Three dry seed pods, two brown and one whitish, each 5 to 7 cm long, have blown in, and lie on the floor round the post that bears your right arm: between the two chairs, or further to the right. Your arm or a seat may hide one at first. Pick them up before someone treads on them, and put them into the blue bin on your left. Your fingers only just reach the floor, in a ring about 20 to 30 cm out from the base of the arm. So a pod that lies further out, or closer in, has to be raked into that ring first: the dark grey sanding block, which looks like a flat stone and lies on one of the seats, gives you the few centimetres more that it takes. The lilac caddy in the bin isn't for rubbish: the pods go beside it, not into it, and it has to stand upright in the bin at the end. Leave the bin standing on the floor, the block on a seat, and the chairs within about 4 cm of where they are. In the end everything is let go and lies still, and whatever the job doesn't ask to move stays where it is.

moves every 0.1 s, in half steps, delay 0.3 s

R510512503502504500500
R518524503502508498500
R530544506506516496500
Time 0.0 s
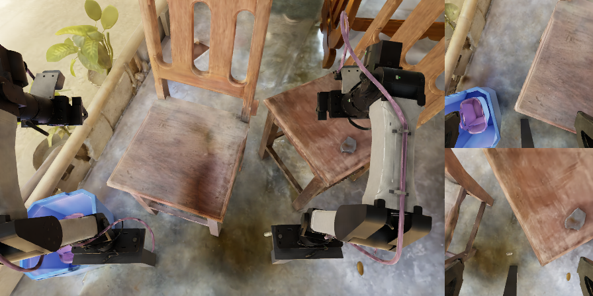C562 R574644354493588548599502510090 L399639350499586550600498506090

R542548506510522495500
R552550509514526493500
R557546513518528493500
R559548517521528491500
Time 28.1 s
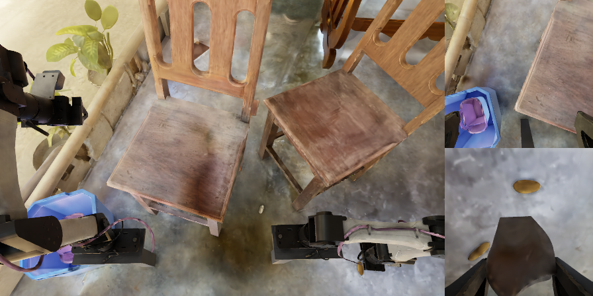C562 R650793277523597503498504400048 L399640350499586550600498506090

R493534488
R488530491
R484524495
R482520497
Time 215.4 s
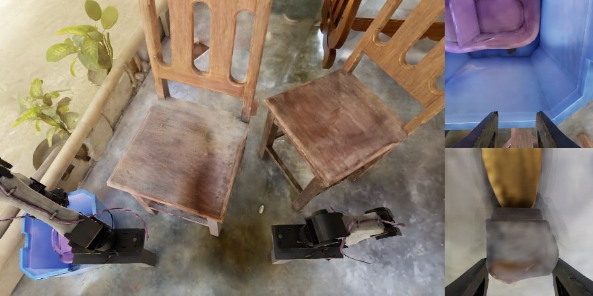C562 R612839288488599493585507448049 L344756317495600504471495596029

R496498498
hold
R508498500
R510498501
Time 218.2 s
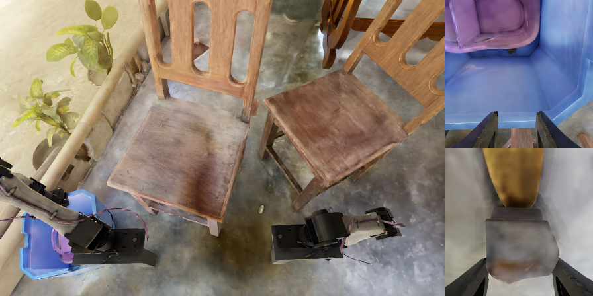C562 R611839288488599493585507448049 L344756317495600504471495596029

R496494500
R498494502
R500492504
R506494506
R508496506
R504496506
R502498504
R502498504
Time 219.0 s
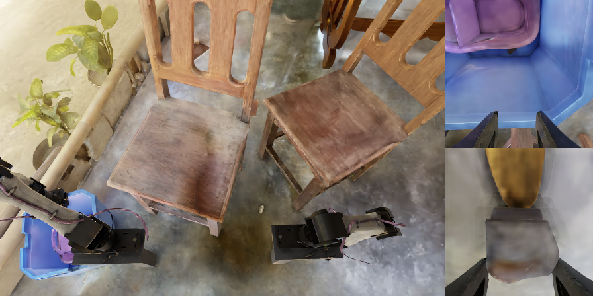C562 R612839288488599493585507448049 L344756317495600504471495596029

R502498504
R502498504
R504498504
R504498502
R504498502
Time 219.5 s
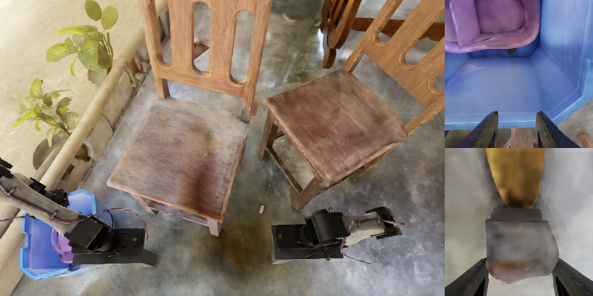C562 R611839288487599493585507448049 L344756317495600504471495596029

hold
hold
hold
hold
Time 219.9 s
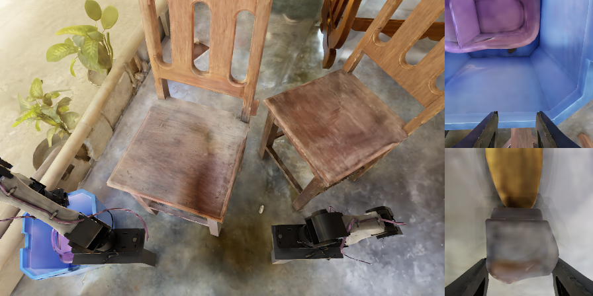C562 R612838289488599493585507447049 L344756317495600504471495596029

R498502500
R498504500
R498504500
R498506500
R494508500
R492508500
R488508497
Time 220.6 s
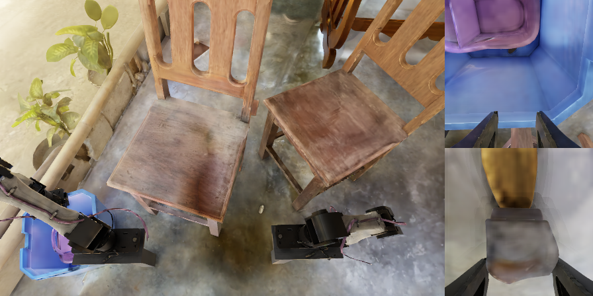C562 R613839289488599493585507447049 L344756317495600504471495596029

R482508497
R480506497
R480506497
R478506497
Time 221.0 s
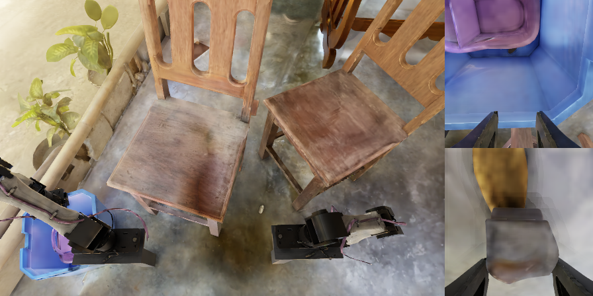C562 R614839289489599493585506447049 L344756317495600504471495596029

R478506497
R480506497
R480506497
R486504497
R494502498
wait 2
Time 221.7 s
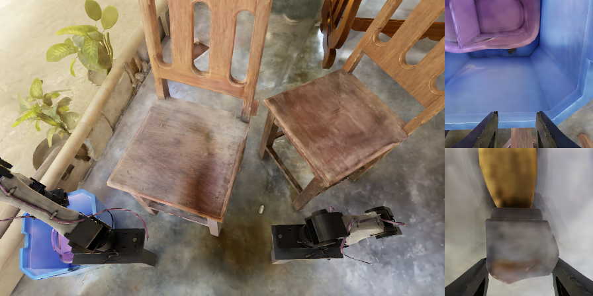C562 R612839289488599493585507447049 L344756317495600504471495596029

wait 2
R496502498
R496502498
R494502498
R494502498
R494502498
R492502496
R492502496
R492502498
R492502498
R492502498
R492502498
R492502498
R492502498
R492502498
R492502498
R492502498
R492502498
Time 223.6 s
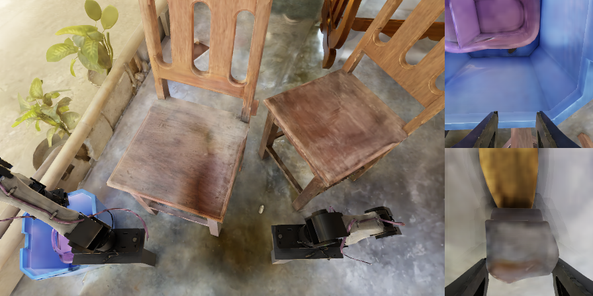C562 R613839289488599493585506448049 L344756317495600504471495596029

R492502498
R492502498
R492502500
R492502500
R492502500
R492502500
R492502500
R492502500
R492502500
R492502500
R492502500
R492502500
R492502500
R492502500
R492502500
R492502498
R492502498
R490502497
R490502497
R490502495
R488504495
R488504495
R486504495
R486504495
R486504495
R486504495
R486504495
R486504495
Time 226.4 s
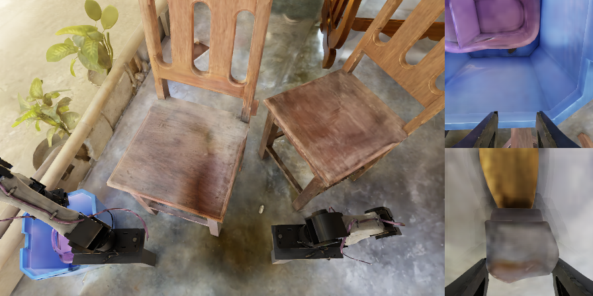C562 R612840289489599493585506448049 L344756317495600504471495596029

R486504495
R488504495
R486504495
R494496498498500500500
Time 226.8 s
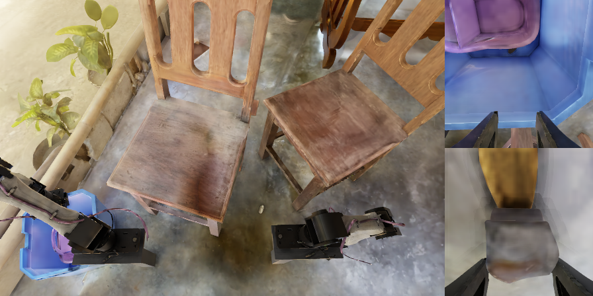C562 R612840289489599494585506448049 L344756317495600504471495596029

R500490500498502498500
R498474498498502500500
R498458498498500506500
R530456498
R602458502502500494500
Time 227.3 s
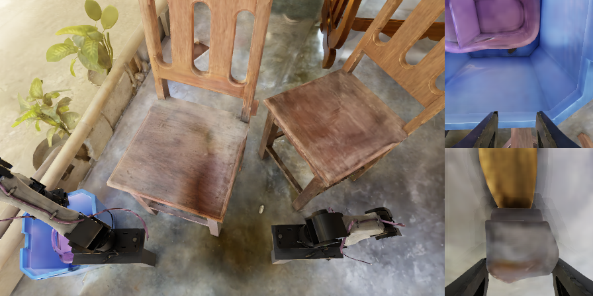C562 R611839288490599494585505448049 L344756317495600504471495596029

R650466510503500482500
R661468517503498476500
R653466521503496476500
R645464520503496476500
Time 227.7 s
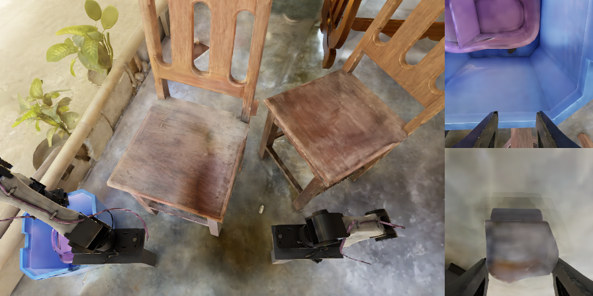C562 R597837285476597492582516446049 L344756317495600504471495596029

R647464520503496474500
R651464521504496472500
R649466520504496472500
R639468520503496474500
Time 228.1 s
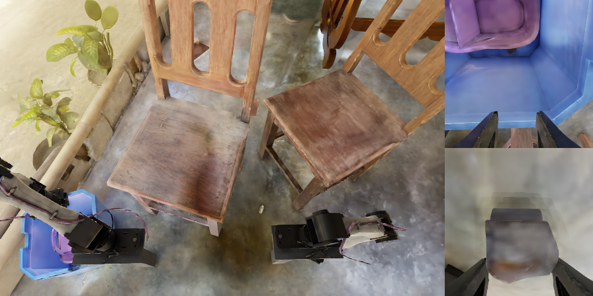C562 R598837285475596492582517445049 L344756317495600504471495596029

R644474510503498476500
R636480502503500482500
R618492495503500486500
R597496487502500492500
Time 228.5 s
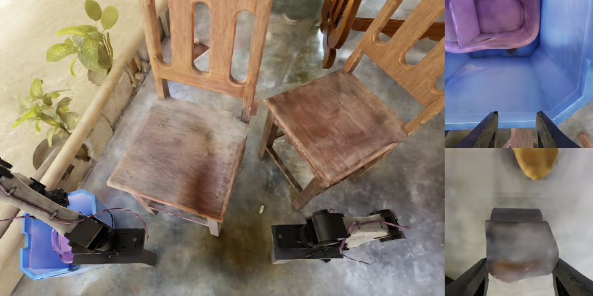C562 R609835286481598493584512446049 L344756317495600504471495596029

R567504488
R539510492502500498500
R514520495
R490530495500500502500
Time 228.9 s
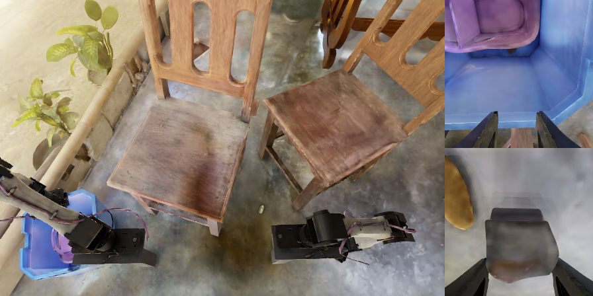C562 R629835286490599495585506447049 L344756317495600504471495596029

R482524497
R486512497
hold
R504500498
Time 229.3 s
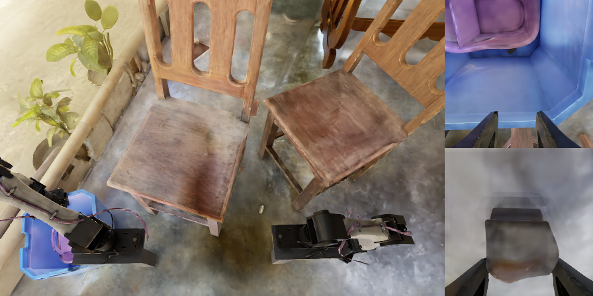C562 R632839285491599495585505448049 L344756317495600504471495596029

R504500498500502500525
R504500498500502500525
R504500498500502498516
hold
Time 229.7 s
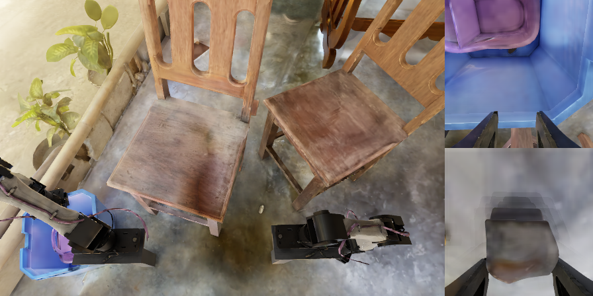C562 R630839285490599495585506448054 L344756317495600504471495596029

hold
hold
R506492500
R514482501
R514464501
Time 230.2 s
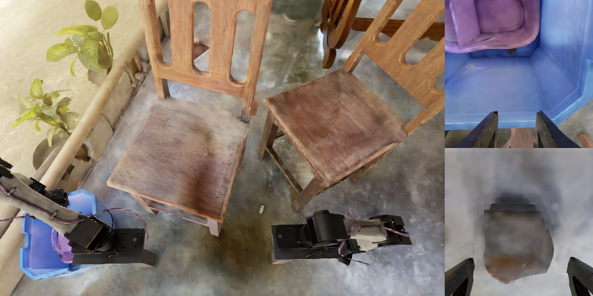C562 R630839285490599495585506447073 L344756317495600504471495596029

R522448503
R535442520506502492500
R540446536513502489500
R527466558521504491516
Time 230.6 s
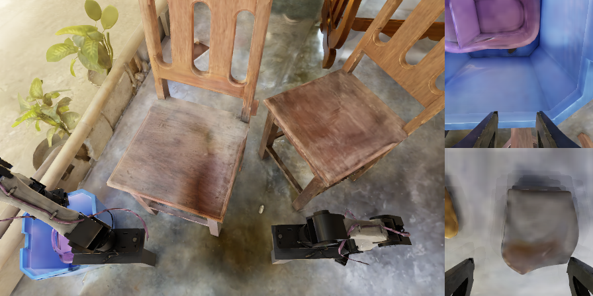C562 R624837285485599494584510447073 L344756317495600504471495596029

R512480577526506493516
R508488567522506495509
R500490566524506497500
R501490560522508499500
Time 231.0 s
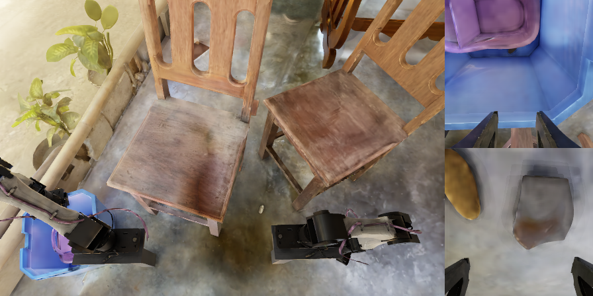C562 R624832287486599498584511447084 L344756317495600504471495596029

R500490562522508499500
R505492552518506499500
R505492546518506499500
R504492540516506499500
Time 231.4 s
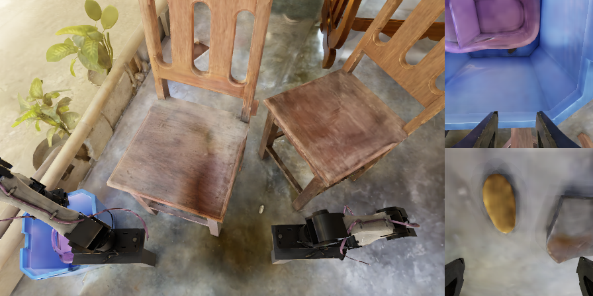C562 R620832295484598508582518446089 L344756317495600504471495596029

R500492540514504501500
R496494538514502501500
R498494536514502501500
R496494534512504501500
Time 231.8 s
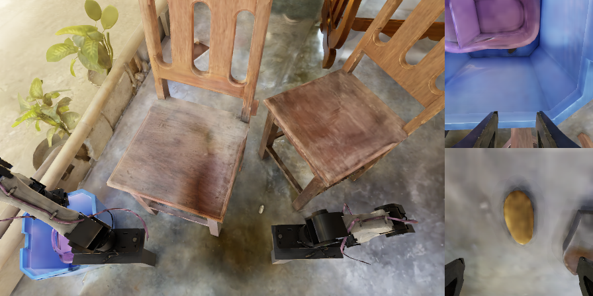C562 R619831299483598513581521445089 L344756317495600504471495596029

R492494534512502503500
R492496534512502503500
R496496528510502503500
R499496522508502500500
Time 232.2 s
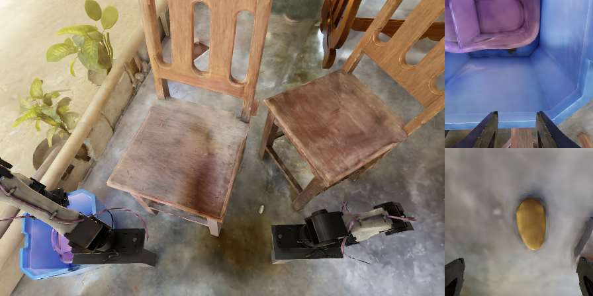C562 R618831302483597516581523446089 L344756317495600504471495596029

R499496518506502500500
R499498516506500500500
R499498516506500500500
R501498516506500500500
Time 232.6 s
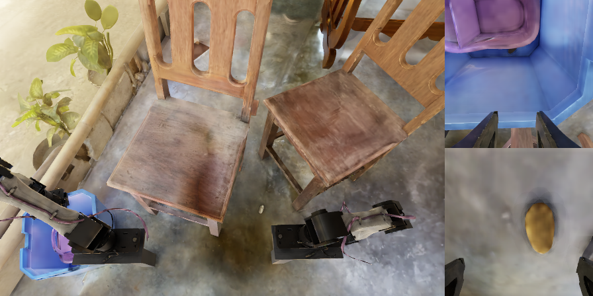C562 R617831303482597518580525445089 L344756317495600504471495596029

R501498514
R501498510
R502498504
hold
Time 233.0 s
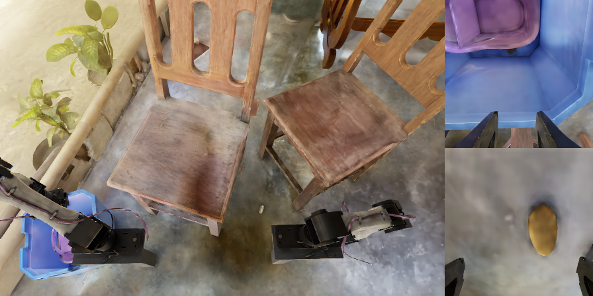C562 R617831304482596519580526446089 L344756317495600504471495596029

hold
hold
hold
R500512502500496500500
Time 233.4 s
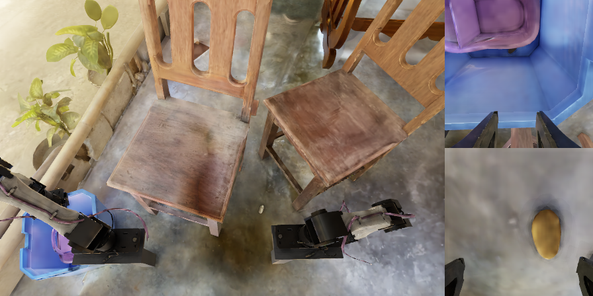C562 R617831305482596521580526446089 L344756317495600504471495596029

R498522504500492500500
R496524504500492500500
R488526501500490502500
R482524499498490504500
R478522499498490506500
R478522497498492506500
R482520497498492506500
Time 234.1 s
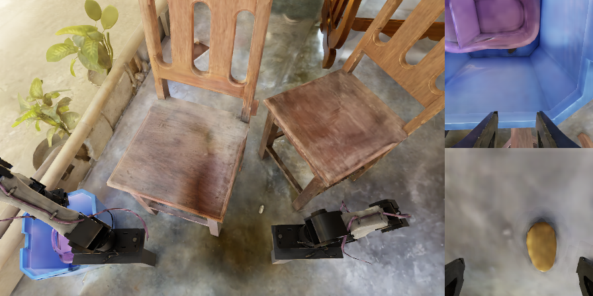C562 R618834306484596521581525447089 L344756317495600504471495596029

R484516495498494504500
R484516495498494504500
R482518495498494504500
R484516495498494504500
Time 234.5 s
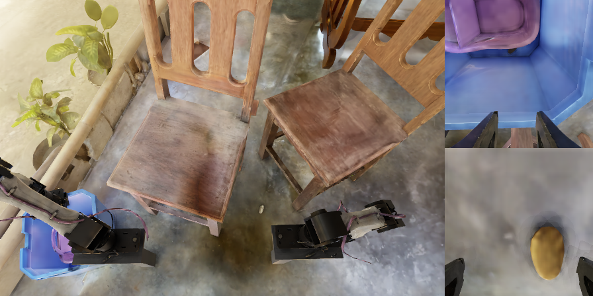C562 R617837307483596521582526449089 L344756317495600504471495596029

R484512495498494504500
R484506493498494504500
R486504495498494504500
R486504495498496504500
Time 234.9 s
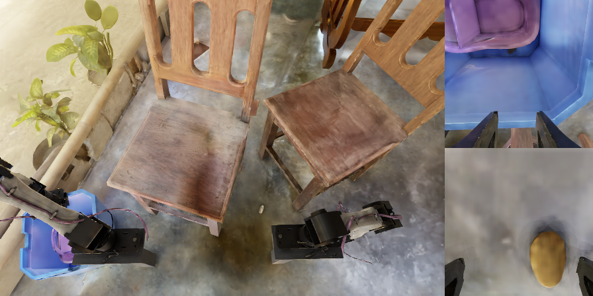C562 R617839307483596521582526449089 L344756317495600504471495596029

R486504495498496504500
R488504495
R490504495
R496502496
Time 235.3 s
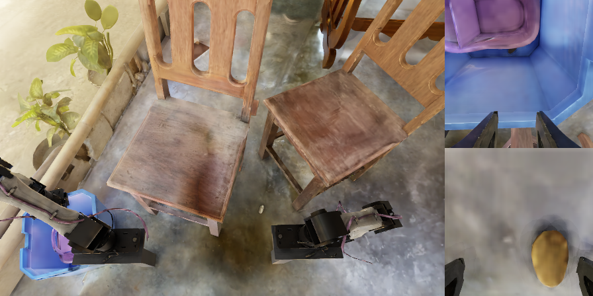C562 R616839307482596520582526450089 L344756317495600504471495596029

hold
hold
hold
hold
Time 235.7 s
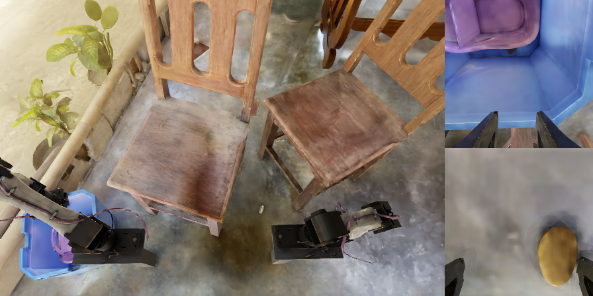C562 R615839306480596520583527451089 L344756317495600504471495596029

hold
R498500500
R496500504
R492500506
R492500508
R496500506
R498500504
R500500502500504498495
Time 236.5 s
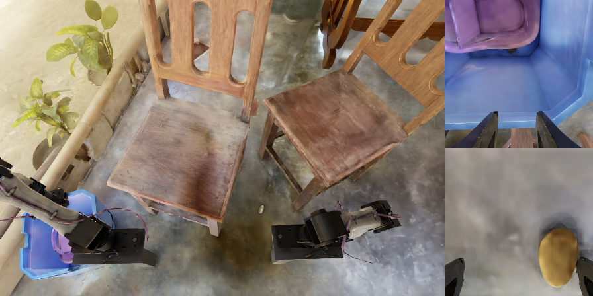C562 R615839307480596519583527452089 L344756317495600504471495596029

R502500502502504498495
R502500502502504498492
R500500502500504498492
R500500502500504498492
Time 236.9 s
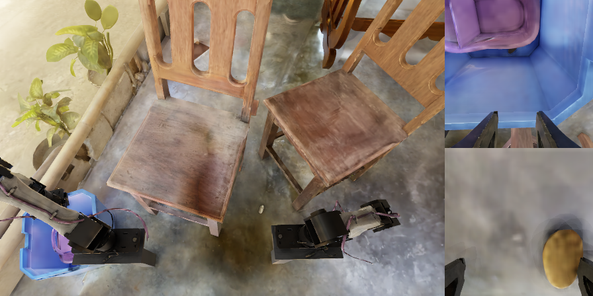C562 R614839307480596519584527452086 L344756317495600504471495596029

R500500502500502500492
R504500502502502500492
R504500502502500500492
R502500502502500500492
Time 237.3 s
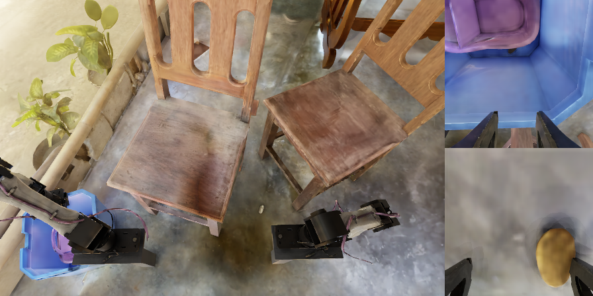C562 R614839307481596519583527451075 L344756317495600504471495596029

R500500500500500500492
R500500500500500500492
R500500500500500500492
R500500500500500500492
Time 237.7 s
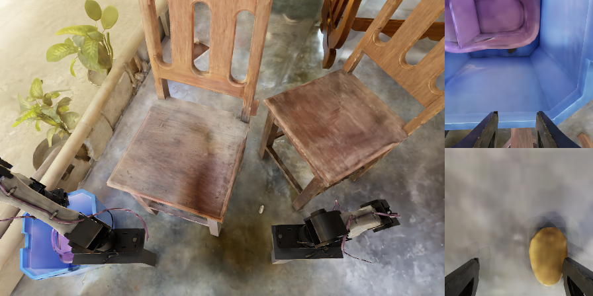C562 R614839307481596519583527451064 L344756317495600504471495596029

R500500500500500500492
R500500500500500500492
R500500500500500500492
R500500500500500500492
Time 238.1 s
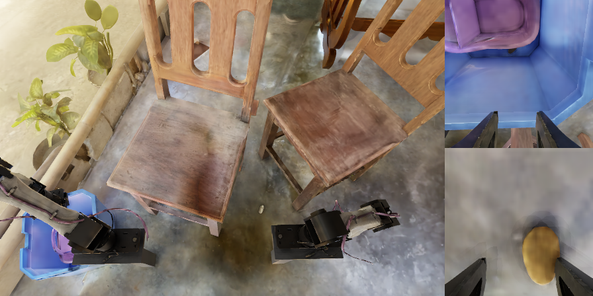C562 R614839307481596519583527451052 L344756317495600504471495596029

R500500500500500500492
R500500500500500500492
R500500500500500500492
R500500500500500500492
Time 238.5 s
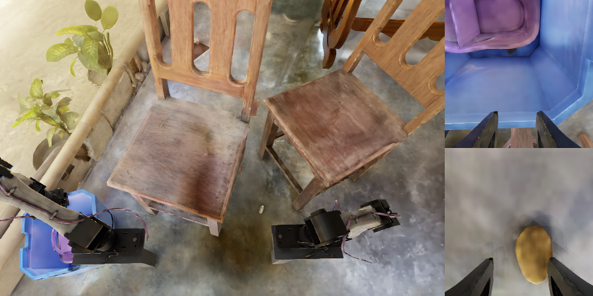C562 R614839307481596519583527451041 L344756317495600504471495596029

R500500500500500500492
R500500500500500500494
hold
hold
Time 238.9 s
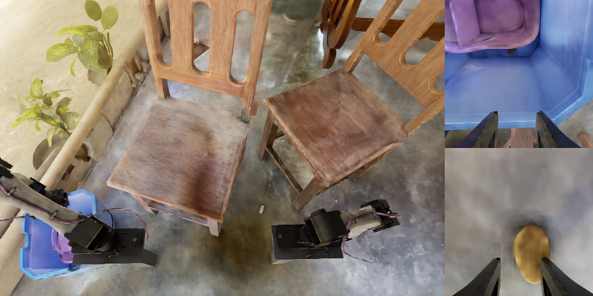C562 R614839307481596519583526451029 L344756317495600504471495596029

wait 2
R496496502
R494494504
R498490506
R498488508
R505486510
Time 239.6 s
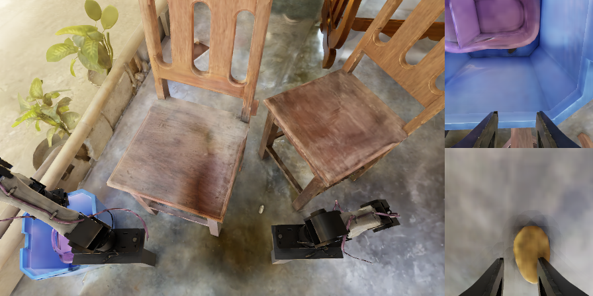C562 R614839307481596519583526451026 L344756317495600504471495596029

R515484515
R523482517502500494495
R529482520504500492495
R533480520504500492492
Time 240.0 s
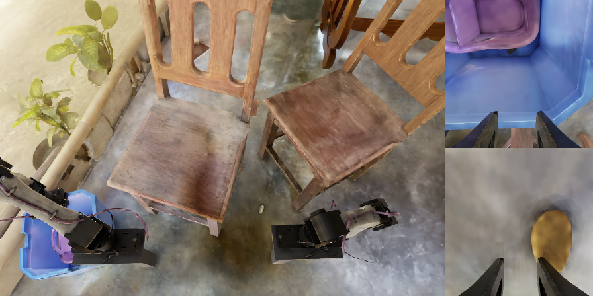C562 R608839306478596518582528451026 L344756317495600504471495596029

R535480520504500492492
R533482520504500492495
R533486518504500492500
R533488516504500492500
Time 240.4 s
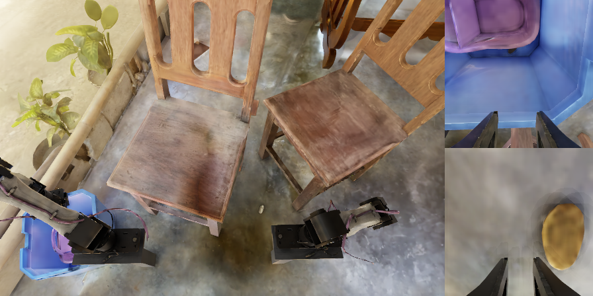C562 R607838307478596518582528451017 L344756317495600504471495596029

R533488516504500494500
R531488516504500494500
R527490514
R520492509
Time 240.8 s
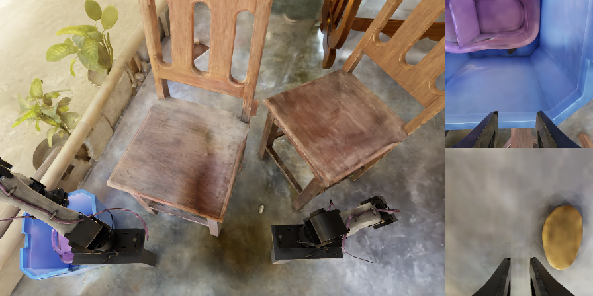C562 R608837307479596518582528451014 L344756317495600504471495596029

R506496504
hold
R492502498
R496502498
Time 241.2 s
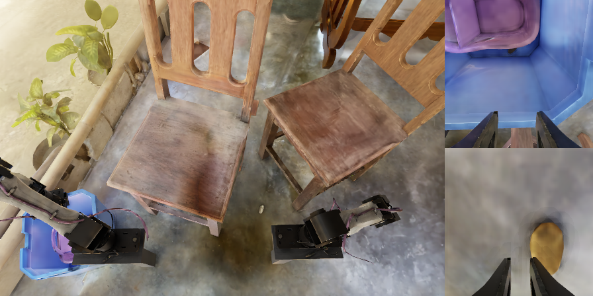C562 R612836309482596520583526451014 L344756317495600504471495596029

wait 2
R504504492490496495495
R511506487482490491495
R519506481475484485500
R527506476469480480500
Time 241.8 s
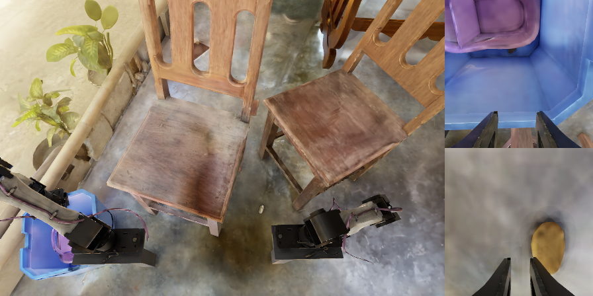C562 R611836309481596520583526451013 L344756317495600504471495596029

R529506478473480480500
R527506481477482483500
R523510487485486487500
R519512489489490489500
